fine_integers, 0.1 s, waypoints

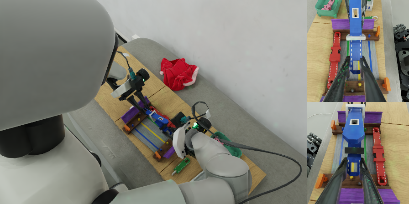R 271 -45 128, -2 86 -51, 100 1 -2, 18. L 270 47 147, 0 -85 -53, -100 -1 1, 15. Camera 22 -224 755, 40 38 -84, 69 -73 0
27126,-4489,12812,-15793,-15861,-8862,1773,27042,4703,14719,16207,-15924,8847,1531

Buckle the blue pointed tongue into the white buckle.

27147,-4582,12804,-15787,-15815,-8903,0,27049,5445,14472,16334,-16032,8766,0
